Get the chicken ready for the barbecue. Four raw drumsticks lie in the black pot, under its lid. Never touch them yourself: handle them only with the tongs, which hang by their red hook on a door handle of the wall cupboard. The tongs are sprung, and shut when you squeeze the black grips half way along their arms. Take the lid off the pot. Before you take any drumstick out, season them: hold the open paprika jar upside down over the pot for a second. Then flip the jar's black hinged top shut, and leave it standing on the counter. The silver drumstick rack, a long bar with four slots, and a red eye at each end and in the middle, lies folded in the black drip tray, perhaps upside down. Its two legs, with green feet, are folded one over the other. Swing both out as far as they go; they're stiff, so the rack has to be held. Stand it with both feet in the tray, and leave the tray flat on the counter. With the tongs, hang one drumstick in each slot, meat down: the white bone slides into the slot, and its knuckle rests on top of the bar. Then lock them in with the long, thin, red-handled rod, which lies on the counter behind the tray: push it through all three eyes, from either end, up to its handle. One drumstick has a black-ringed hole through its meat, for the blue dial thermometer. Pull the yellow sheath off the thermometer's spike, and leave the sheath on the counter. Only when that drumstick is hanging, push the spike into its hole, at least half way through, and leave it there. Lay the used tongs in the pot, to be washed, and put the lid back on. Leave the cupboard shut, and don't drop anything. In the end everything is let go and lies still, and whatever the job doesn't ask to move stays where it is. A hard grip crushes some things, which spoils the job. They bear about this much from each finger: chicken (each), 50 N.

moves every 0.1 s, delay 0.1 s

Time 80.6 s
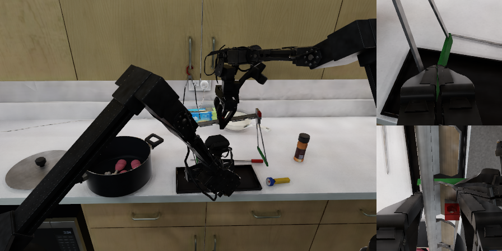C528 R527589417498600499506499400033 L510621411471536588595502530000

L482499504499494499500
L482499503499494498500
L481499503499494498500
L482497504500494498500
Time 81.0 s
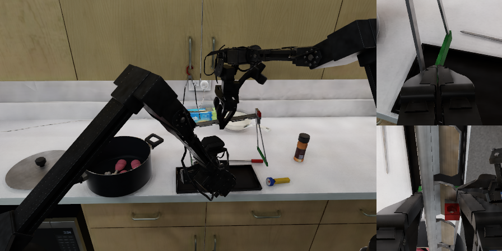C528 R527589417498600499507499400033 L506623410467538586594503534000

L483495504500494498500
L483494504500495498500
L483494504500495498500
R503500501 L485494505500495498500
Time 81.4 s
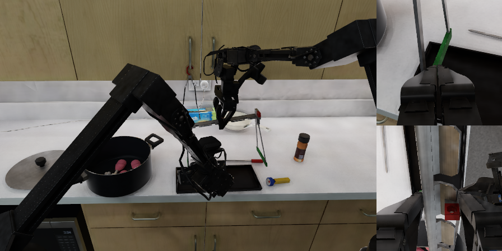C528 R527589417498600499507499400033 L503624410465539585593503537000

R503500501 L486495505500495498500
R503500501 L488495505500495498500
R503500501 L489495505500496498500
R503500501 L489495505501496499500
